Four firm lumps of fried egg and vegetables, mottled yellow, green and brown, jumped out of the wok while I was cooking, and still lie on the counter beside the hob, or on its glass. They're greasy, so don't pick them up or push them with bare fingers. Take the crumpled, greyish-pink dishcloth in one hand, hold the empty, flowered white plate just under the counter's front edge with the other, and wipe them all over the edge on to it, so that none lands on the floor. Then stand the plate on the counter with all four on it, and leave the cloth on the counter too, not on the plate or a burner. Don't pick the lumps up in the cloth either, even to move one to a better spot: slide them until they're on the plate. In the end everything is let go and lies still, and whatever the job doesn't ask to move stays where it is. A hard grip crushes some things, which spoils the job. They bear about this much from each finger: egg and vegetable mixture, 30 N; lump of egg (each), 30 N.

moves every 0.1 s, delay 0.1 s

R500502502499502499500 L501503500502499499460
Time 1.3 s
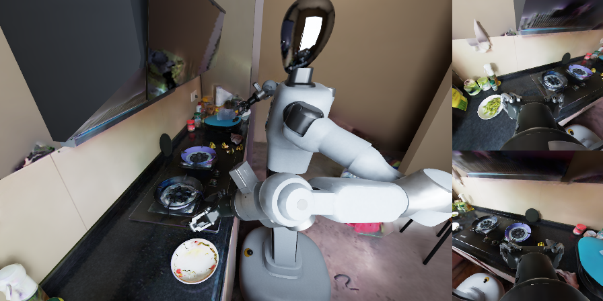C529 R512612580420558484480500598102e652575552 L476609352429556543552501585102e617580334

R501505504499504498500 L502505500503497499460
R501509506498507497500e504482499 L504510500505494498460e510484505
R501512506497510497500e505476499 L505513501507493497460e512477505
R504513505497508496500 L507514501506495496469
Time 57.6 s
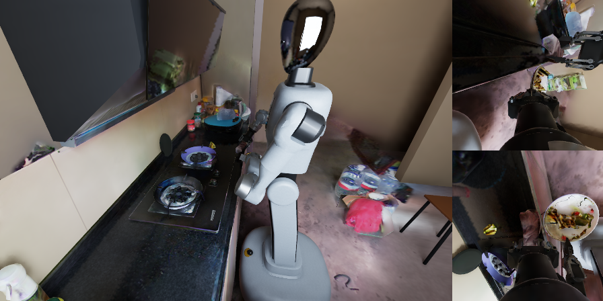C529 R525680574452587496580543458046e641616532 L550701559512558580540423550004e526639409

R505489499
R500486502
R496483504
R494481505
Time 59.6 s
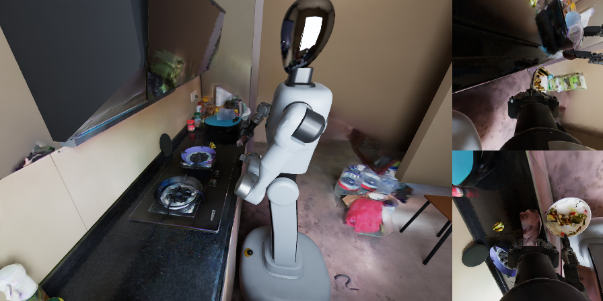C529 R525667575451587496580544459046e642612536 L550701559512558580540423550004e526639409

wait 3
R497501500e498502501
R489504500499500501490e492508504
R478507501497501502490e483515509
R468510502496502502490e473521514
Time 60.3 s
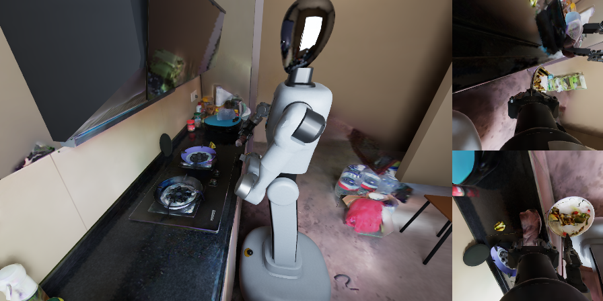C529 R522667575450586496579544458046e640614537 L550701559512558580540423550004e526639409

R457511502495501502490e464525518
R448510502495500502490e455527522
R441508504496501502490e448526525
R436504505497501501490e442522526
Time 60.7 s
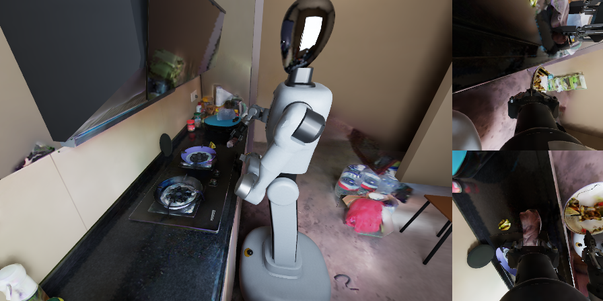C529 R508671576448585492578544455046e628622543 L550701559512558580540423550004e526639409

R433500506e437517529
R432493509499500500490e435510530
R435488512500501499490e435503529
R438483517501502499490e437496528
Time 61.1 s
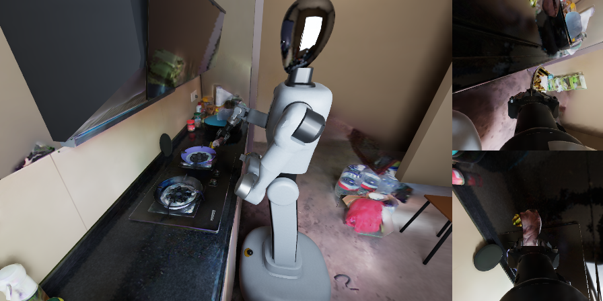C529 R482671579447584490577543453046e604629554 L550701559512558580540423550004e526639409

R444479520502502498490e441490527
R451477523504503498490e447485525
R458475525504503498490e454482521
R467476523504503498490e462482518
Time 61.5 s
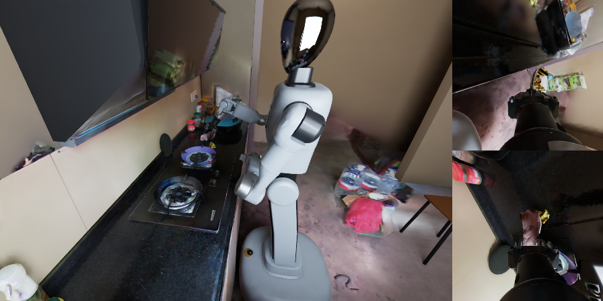C529 R458661588449586496576543451046e580625565 L550701559512558580540423550004e526639409

R474478522504504499490e470483514
R482483516503503499490e479487510
R490491510e487491506
R496497505e494496503
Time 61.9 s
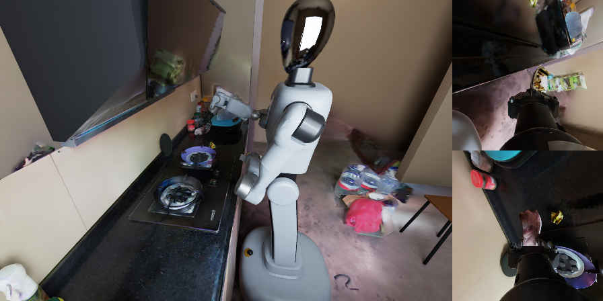C529 R448653596450586502574544450046e569620571 L550701559512558580540423550004e526639409

hold
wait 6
R500502499
R501505499
R501510499e509492509
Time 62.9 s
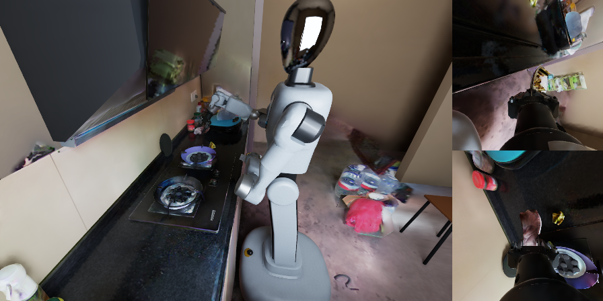C529 R448653597450587502574544450046e568619571 L550701559512558580540423550004e526639409

R501514499e511490510
R504516503
R503516501
R502516500
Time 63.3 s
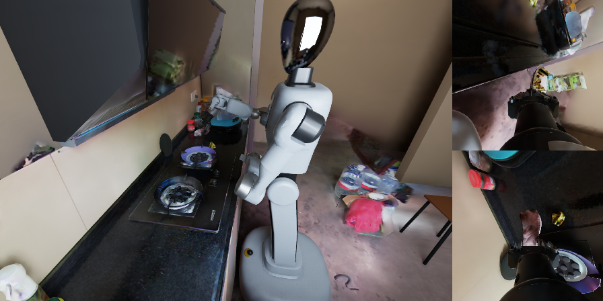C529 R448657597450587502574544450046e571617573 L550701559512558580540423550004e526639409

R501517498
R502517498e505500500
R502517498e505500501
R503517501
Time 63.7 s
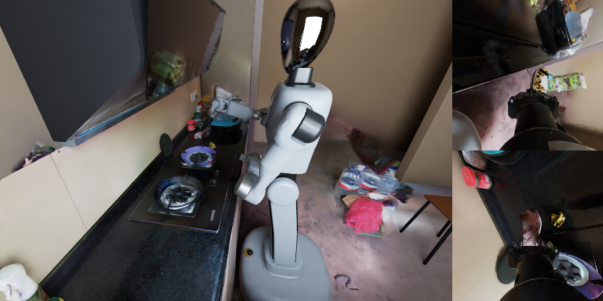C529 R448662596450586502574545450046e572618573 L550701559512558580540423550004e526639409

R502516501
R502516499
R502517498
R501517499
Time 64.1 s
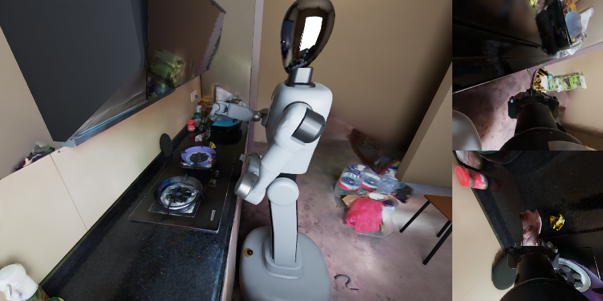C529 R448669597450587502574544450046e573618572 L550701559512558580540423550004e526639409

R501517499
R503516498500501499490
R504515498
R507513497499503500490
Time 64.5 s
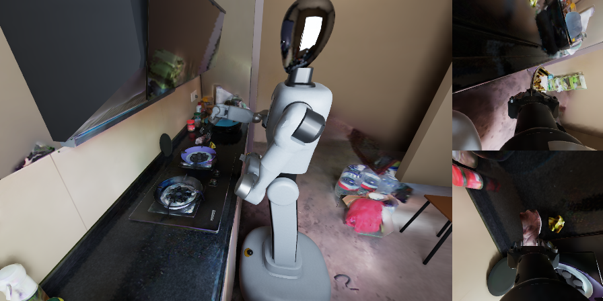C529 R449674597450587503574544450046e574620571 L550701559512558580540423550004e526639409

R510511497499505500490
R512507496500505500490
R512503496500505501490
R513501495500505501490e513509491
